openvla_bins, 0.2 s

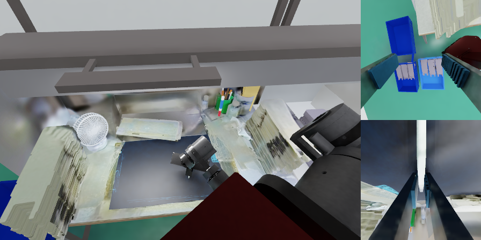R 57 204 808, 13 27 96, -96 -19 18, 10. L -560 270 295, -16 50 85, 98 14 10, 74. Base. Head -39 45. Camera 739, 0 -71 -71

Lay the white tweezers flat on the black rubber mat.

126 136 128 127 128 127 0 128 128 128 128 128 128 255 128 128 128 128 128
